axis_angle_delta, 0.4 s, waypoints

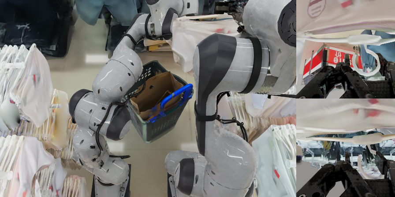R 278 -225 1535, 79 0 -61, 0 100 0, 46. L 591 -210 1174, 39 -58 -72, 83 56 -1, 47. Camera -256 -22 1996, 48 3 -88, 3 -100 -1

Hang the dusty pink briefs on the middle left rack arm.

right position: 9.5 -1.9 1.0; rotation: -0.01 -0.01 -1.00 21.9; gripper: 0.6
left position: 4.2 9.6 -0.2; rotation: 0.01 -0.01 1.00 25.4; gripper: 0.7
